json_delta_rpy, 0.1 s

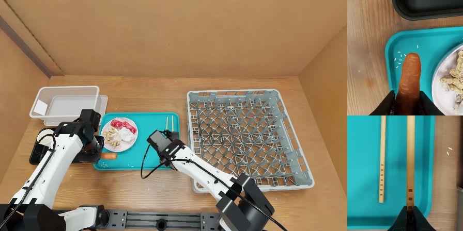R 259 -32 84, 28 -3 -96, 5 -100 5, 6. L 235 286 133, -2 17 -99, 100 -4 -3, 23. Camera 52 -38 842, 47 1 -88, 3 -100 0

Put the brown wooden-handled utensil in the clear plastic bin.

{"right": {"position": {"x": -1.0, "y": 7.7, "z": 7.6}, "rotation": {"roll": 0.3, "pitch": -0.3, "yaw": 4.1}, "grip": 0.00}, "left": {"position": {"x": 22.0, "y": 11.8, "z": 11.1}, "rotation": {"roll": 2.0, "pitch": -1.4, "yaw": -5.7}, "grip": 0.00}}
